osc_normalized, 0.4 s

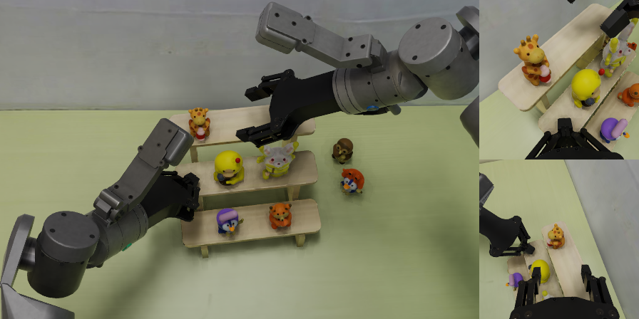R 543 41 208, 18 75 -64, 97 -24 0, 55. L 499 123 108, 61 -51 -61, -65 -76 -1, 0. Camera 121 75 905, 46 -2 -89, -4 -100 0

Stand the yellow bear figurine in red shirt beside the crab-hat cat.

[-0.003, 0.092, -0.010, 0.007, 0.003, 0.080, -0.52, 0.001, -0.001, 0.006, 0.000, 0.000, 0.000, 1.00]
